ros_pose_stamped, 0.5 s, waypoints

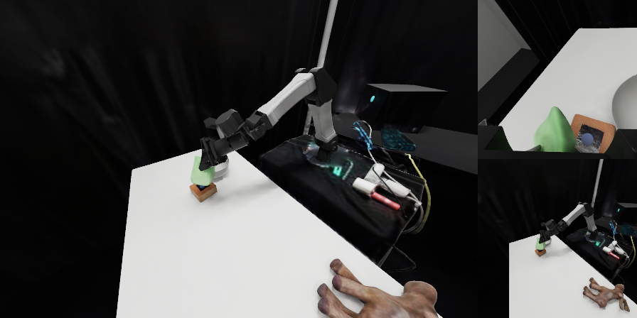R 571 -140 155, 71 -55 -44, -71 -56 -43, 36. Camera 654 280 458, -41 -73 -55, -85 52 -5
pose: {position: {x: 0.5715, y: -0.1399, z: 0.1554}, orientation: {x: 0.710, y: -0.466, z: 0.526, w: 0.042}}
gripper: {position: 0.0361}

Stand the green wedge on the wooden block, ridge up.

pose: {position: {x: 0.5748, y: -0.1716, z: 0.1248}, orientation: {x: 0.586, y: -0.619, z: 0.495, w: 0.171}}
gripper: {position: 0.0318}
